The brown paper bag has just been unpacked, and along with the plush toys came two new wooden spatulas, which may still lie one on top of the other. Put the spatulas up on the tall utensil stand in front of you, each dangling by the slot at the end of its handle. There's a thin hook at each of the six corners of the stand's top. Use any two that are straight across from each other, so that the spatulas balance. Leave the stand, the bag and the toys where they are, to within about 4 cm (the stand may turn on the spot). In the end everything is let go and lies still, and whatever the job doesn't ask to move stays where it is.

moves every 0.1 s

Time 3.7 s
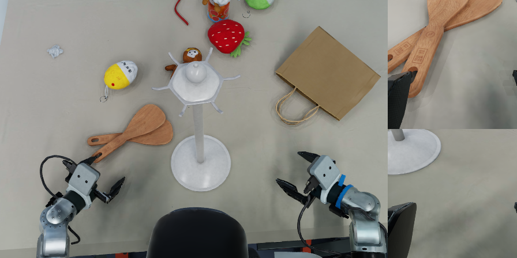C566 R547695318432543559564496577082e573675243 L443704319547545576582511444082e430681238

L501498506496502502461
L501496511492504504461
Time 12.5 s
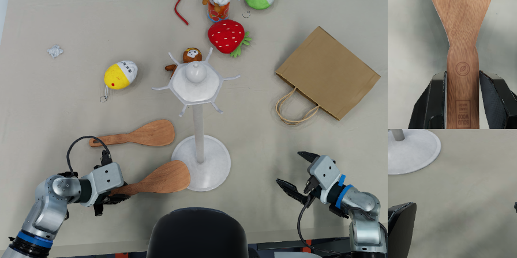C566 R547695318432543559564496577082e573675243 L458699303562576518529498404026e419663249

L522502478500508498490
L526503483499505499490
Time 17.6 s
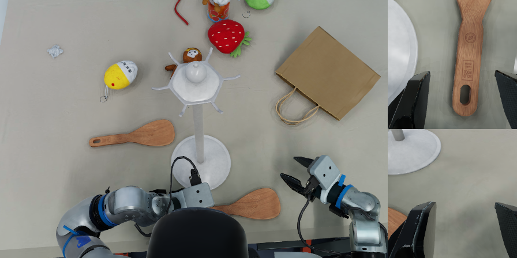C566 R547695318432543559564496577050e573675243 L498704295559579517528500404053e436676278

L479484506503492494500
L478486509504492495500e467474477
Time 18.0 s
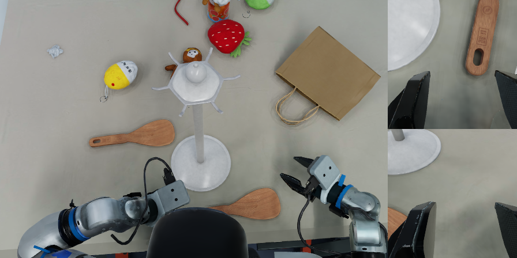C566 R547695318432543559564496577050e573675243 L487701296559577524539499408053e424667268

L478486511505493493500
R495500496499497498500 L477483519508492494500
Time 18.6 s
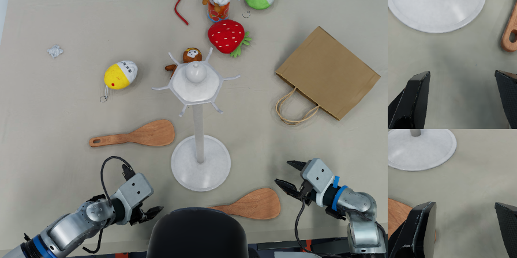C566 R542695314429548552556494583050e574673242 L471697301558570540559498419053e417656249

R479503483496488493500 L474487530507486497500
R477503482496488493500 L476490530505484497500
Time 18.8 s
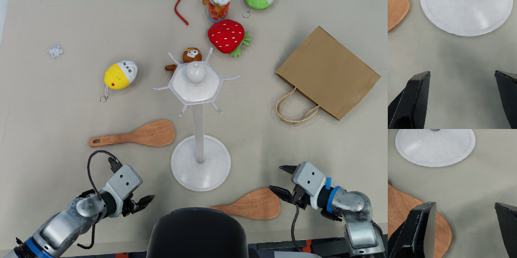C566 R538696311427552545549493587050e575672242 L466695306556567548566500425053e417656248

R474504480495486492500 L475494531503481497500
R469506478495483489500 L474497536501477497500
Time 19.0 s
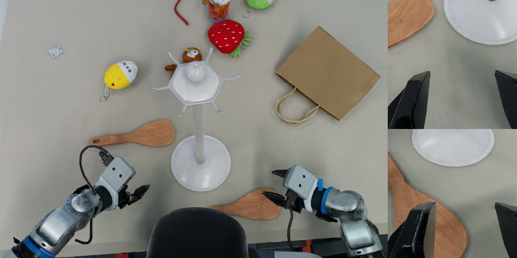C566 R533696308426557537540493591050e576670243 L462693312551564557574500433053e417657248

R467507479494483489500 L476501536499476497500
R466508480494483489500 L480505535497477497500
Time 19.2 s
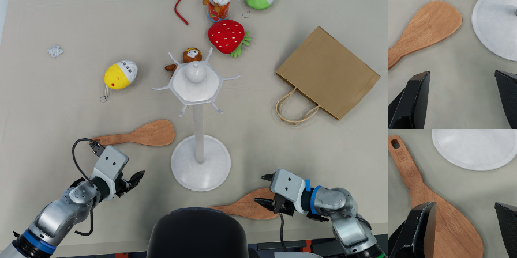C566 R527697304427562528530493595050e578669246 L459692319545562564582499443053e418659251

R466509480494483489500 L481508534496476497500
R466512481493483489500 L483510532495476497500
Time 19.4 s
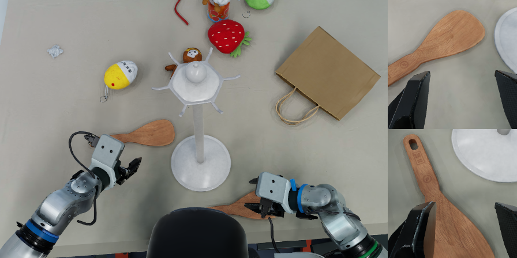C566 R521697302428567519519492598050e579668253 L456692326537561570589497455053e418660256

R466514482492483489500 L484511530494476497500
R466516482491484489500 L485512527494476498500
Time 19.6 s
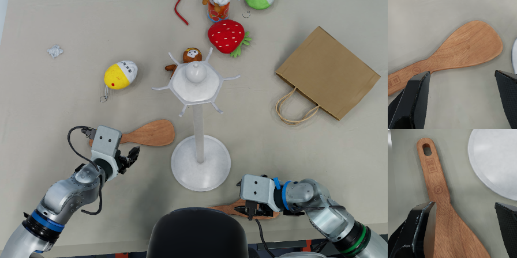C566 R514698300431572510507493599050e578670261 L454693331529561573595494468053e420664260

R467518481490484488500 L485511525495476498500
R471518482491486489500 L485511522495476499500
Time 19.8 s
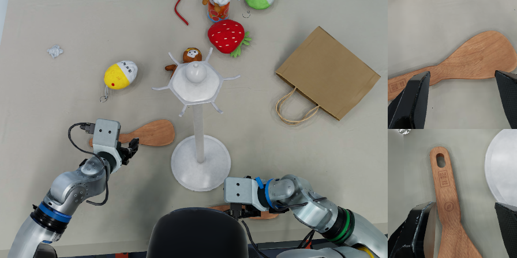C566 R508700297435576501497496600050e574672271 L453694336520562576598491482053e422667265

R477517484492488490500 L485508521496476499500
R489513489494493493500 L486507518496476499500
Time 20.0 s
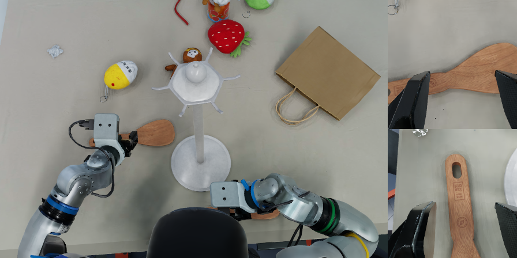C566 R504702294439579493489500599050e571673277 L451696339510564576599490495053e425670268

R498508495497498495500 L486506516496476499500
R502504500 L487505514496476499500
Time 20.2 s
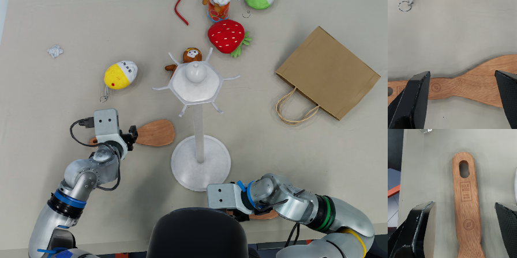C566 R504704293441580491488503599050e570673278 L450697342500566576599489509053e428672272

Re502495503 L488504512496476499500
R499500502e502494503 L488504508496476499500
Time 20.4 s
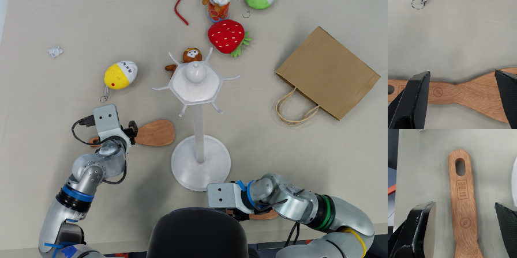C566 R504704294442581492489502599050e570673279 L448697343491567573597488523053e431674275

L489503506497475499500e523515513
L489503503497475500500e524515511
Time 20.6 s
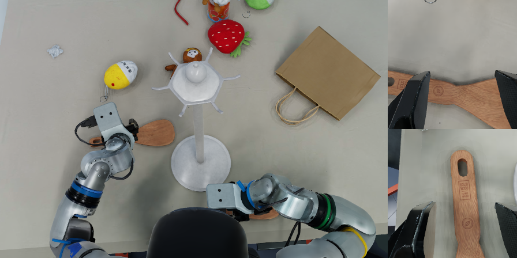C566 R504704293442581491488502599050e570672279 L448699344483570569592487536053e435677277

L489501502497475500500
L485499500498475501500
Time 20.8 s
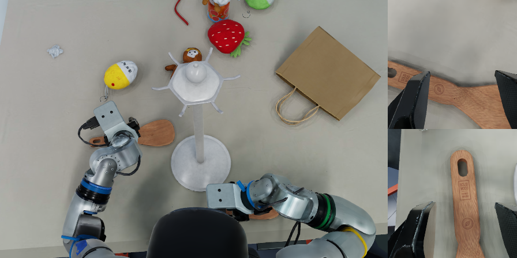C566 R504704293442581492488502599050e570672279 L447700344473572564586488549053e439679279

L488500498497475500500
L489500497497475501500
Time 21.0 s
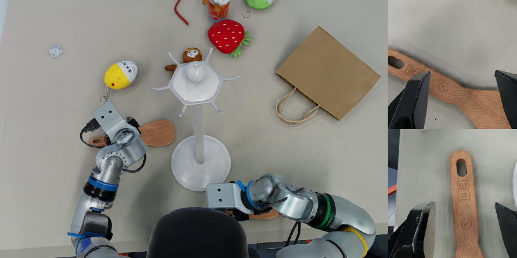C566 R504704294442581492489502599050e570672279 L446700343465573559579489561053e441678281

L491500498497476501500
L490509495497476499500
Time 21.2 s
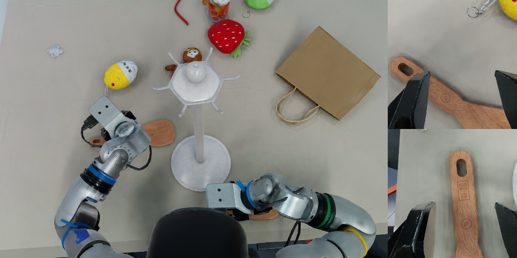C566 R504704294442581492489502599050e570672279 L444697344456572554570489571053e438671285

L498518492496485497500
Re503495501 L495513494497491499500
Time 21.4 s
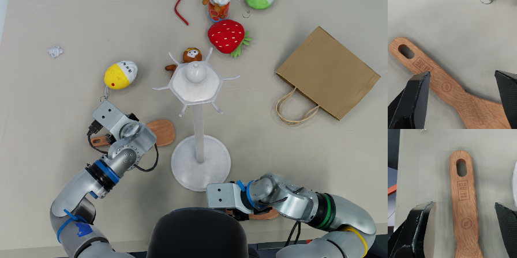C566 R504704294442581492489502599050e570672279 L445701342454574548564490576053e437668287

Re503495501 L494501499500497501500
L495497502
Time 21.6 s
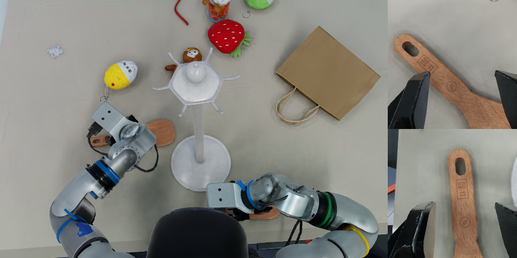C566 R504704294442581492489502599050e570671280 L444702342453575547563491577053e437668287

L497496502
L497495502
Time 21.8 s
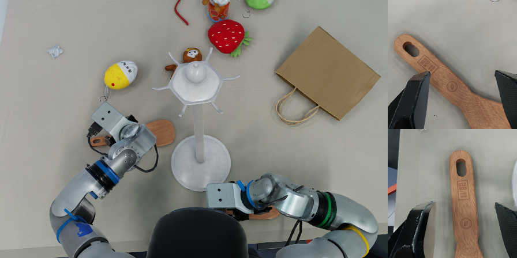C566 R504704294442581492488502599050e570671280 L444702342453575547563491577053e437668287

L497496502
L498497502
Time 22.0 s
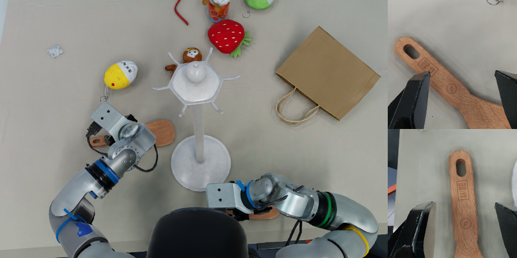C566 R504704294442581492488502599050e570671280 L444701342452574547562491578053e437667287

L499498501
L499498501
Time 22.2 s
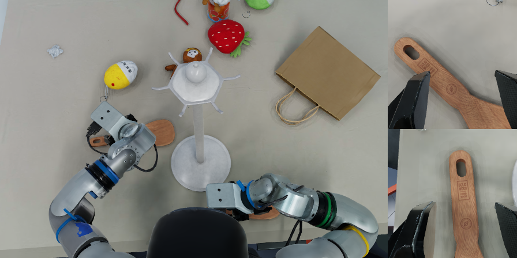C566 R504704294442581492488502599050e570671280 L444701342452574547562491578053e437667287

hold
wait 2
L501499502e501501501
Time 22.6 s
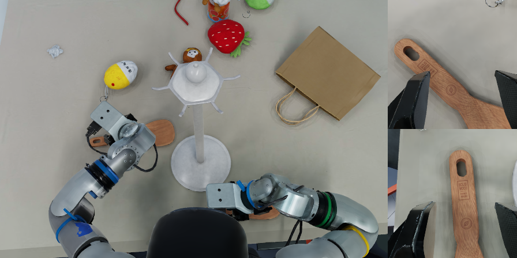C566 R504704294442581492489502599050e570671280 L443701342452574547562491578053e437667287

L505495506503501499500e504502501
L511488511506503499500e507505503
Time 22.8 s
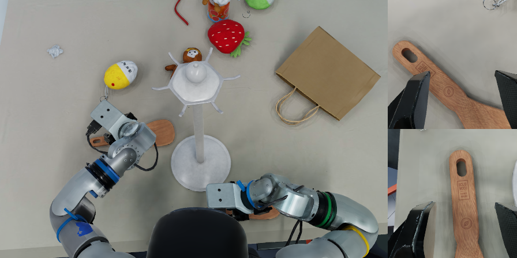C566 R504704294442581492489502599050e570671280 L444700343452573549563489577053e438667287

L517481517509506498500e511507504
L519475520512506498500e514509504
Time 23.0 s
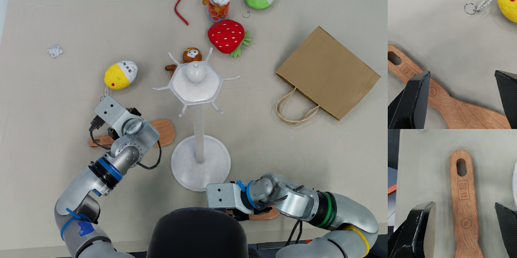C566 R504704294442581492489502599050e570671280 L447696347455570555565484574053e440669288

L518470522514505498500e517510505
L515467521515503499500e520511505
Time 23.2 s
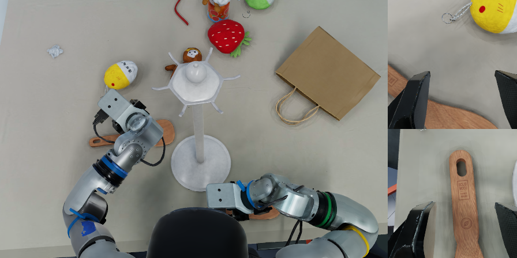C566 R504704294442581492489502599050e570671280 L451691351457566562567477570053e443670289

L510467519514501499500e522512504
L503469516513498500500e524512503
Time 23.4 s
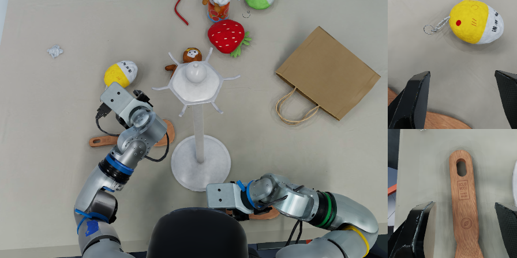C566 R504704294442581492489502599050e570671280 L453686354458560568567470568053e447672290

L495474512510495500500e525512502
L488483507507492500500e526512501
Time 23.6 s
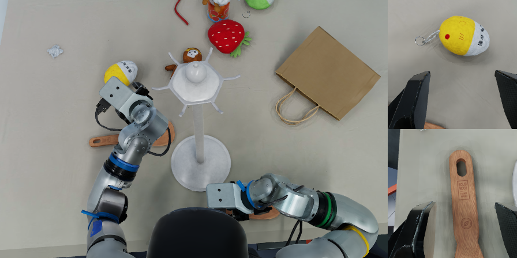C566 R504704294442581492489502599050e570671280 L453681356457556570565466568053e452674291

L482493501502490500500e526511499
L479504495497489500500e526511497
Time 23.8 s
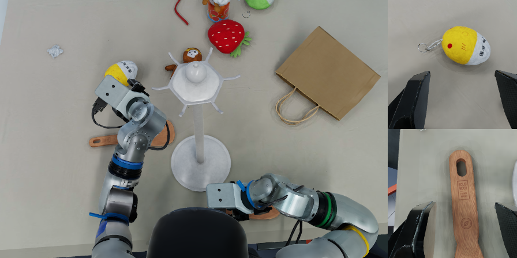C566 R504704294442581492489502599050e570671280 L450680356453556568560464571053e457676291

L478515490492489500500e526510496
L480526484488489500500e526509495
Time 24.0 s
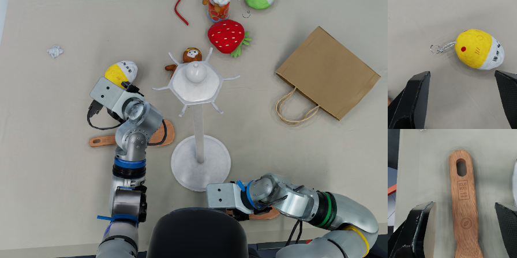C566 R504704294442581492489502599050e570671280 L446683354449560562555467577053e461678290

L483533480485490500500e524508494
L488537477482492500500e523507493
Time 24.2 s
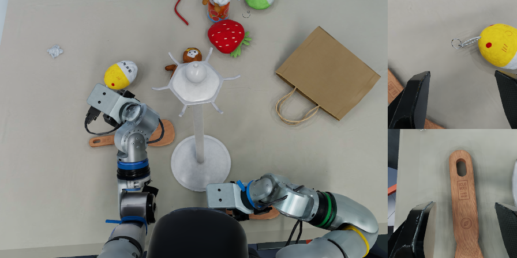C566 R504704294442581492489502599050e570671280 L444689350446566552549474583053e466679289

L492538475481494500500e521505493
L497536475482497500500e518505493
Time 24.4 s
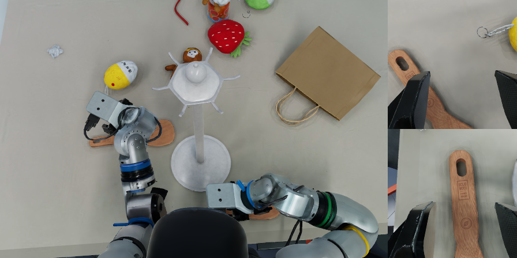C566 R504704294442581492489502599050e570671280 L442696346445572541544483588053e469680288

L500531478484499500500e515504494
L503523483487500500500e512503495
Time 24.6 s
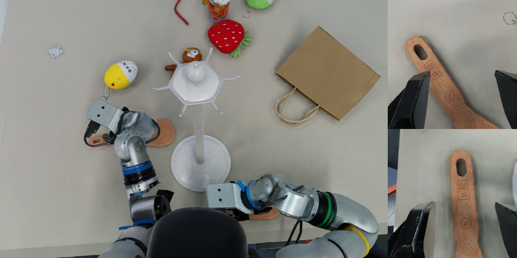C566 R504704294442581492489502599050e570671280 L441701341445577533542491590053e471681288

L505514489492501500500e508501497
L506505496497502500500e505501498
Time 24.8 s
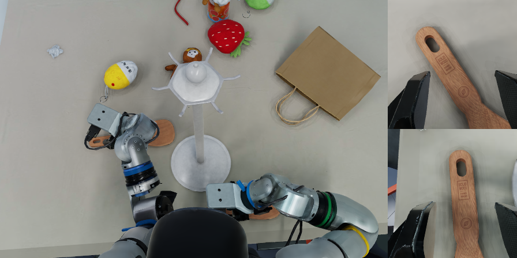C566 R504704294442581492489502599050e570671280 L441704339445579528541495591053e473681287

L506499501500503501500
L506498503501503501500
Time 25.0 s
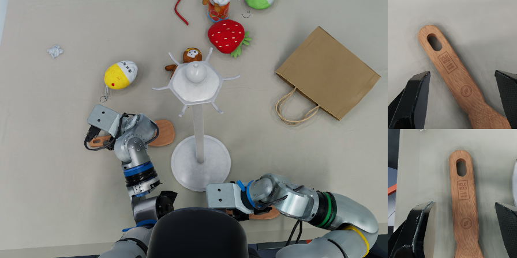C566 R504704294442581492489502599050e570671280 L441704339445579528540496591053e473681287

L506497503501503501500
L507497503501503501500
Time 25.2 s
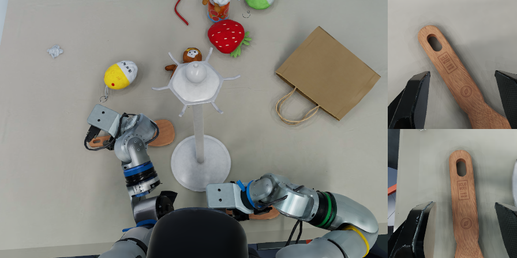C566 R504704294442581492489502599050e570671280 L441704339445579528541496591053e473681287

L507497503501503501500
L506497503501503501500
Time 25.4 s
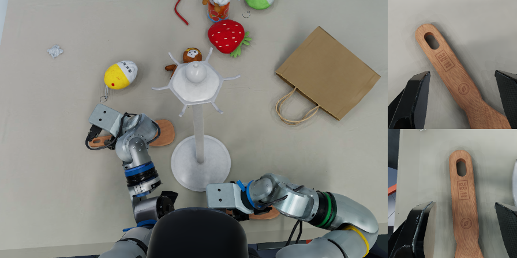C566 R504704294442581492489502599050e570671280 L442704339445578529542496591053e473681287

L504498502
L502500501
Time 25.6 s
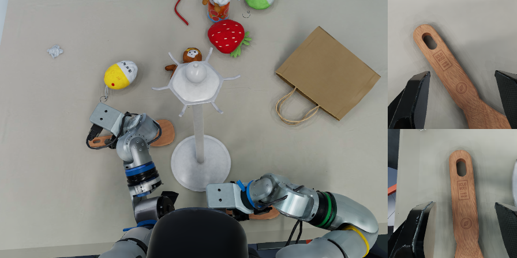C566 R504704294442581492489502599050e570671280 L442703340445578530542496590053e473681287

hold
hold
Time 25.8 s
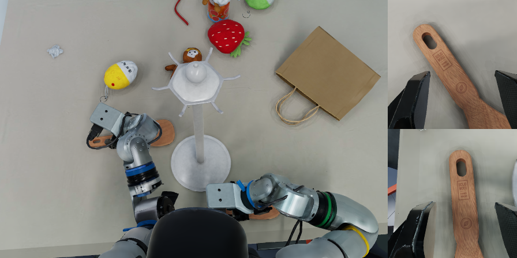C566 R504704294442581492489502599050e570671280 L442703340445578530543496590053e473681287

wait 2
R500503500 L500502499499495500500
R499506500 L499503499499491500500
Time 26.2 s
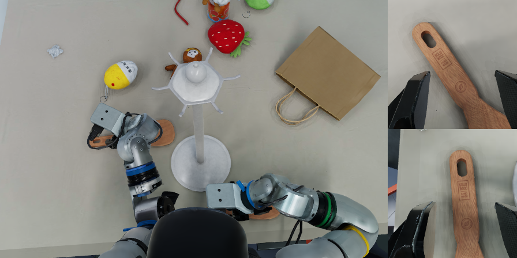C566 R504704293442581491488502599050e571671280 L443704340445578528541496591053e473680287

R499510501 L498505499498484500500
R500513502 L496505498498480500500
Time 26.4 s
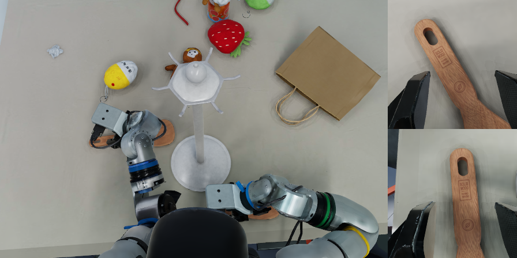C566 R503706293442581491488503599050e571671279 L443705340442579523533497594053e474679289

R499514501 L496507496497478500500e511481512
R499514501 L496508495497477500500e509479513
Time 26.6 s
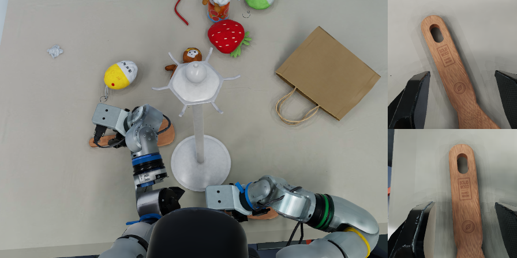C566 R503708294442581491488503599050e571671278 L443705340441579514521498598053e475676291

R500509501 L496507496497484500500
R499506500 L494509496498491501500
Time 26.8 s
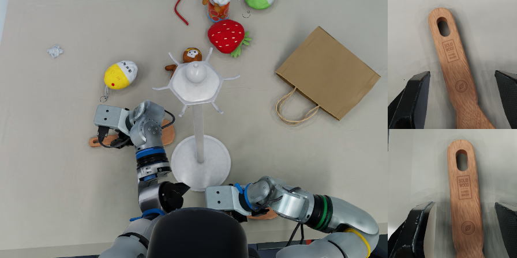C566 R503710294442581491488502599050e571672278 L443707339440580507512500599053e477673292

R499504500 L496508498499496501500
R500504500 L497506500
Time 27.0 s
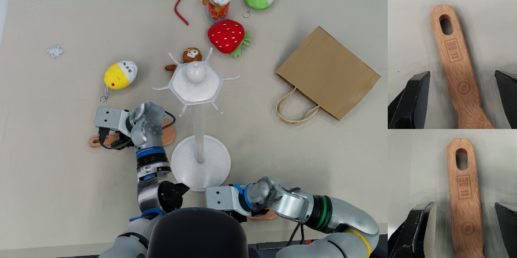C566 R503710294442581491488502599050e571672278 L443709338440580506510500599053e476673292

R499503500500499501500 L497507500
R499503500 L497507500501498501500e504495502
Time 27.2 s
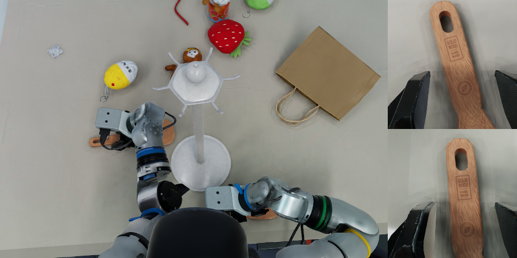C566 R503711294441581491488502599050e571672278 L443710339440580506510500600053e476673292

R500504500 L497507500e504495502
R500503499 L497504499
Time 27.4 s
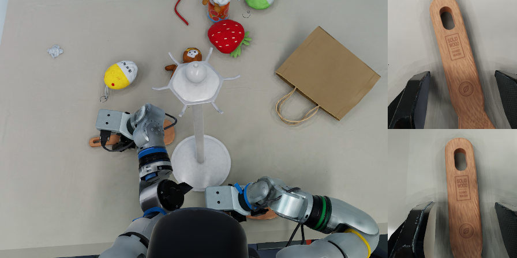C566 R503711294441580491488502599050e571672278 L443711338439579506509500600053e477672293

L497500500
hold
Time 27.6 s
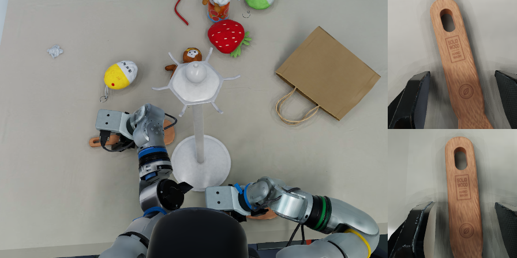C566 R503711294441580491488502599050e571672278 L442711338439579505509500600053e477672293

hold
hold
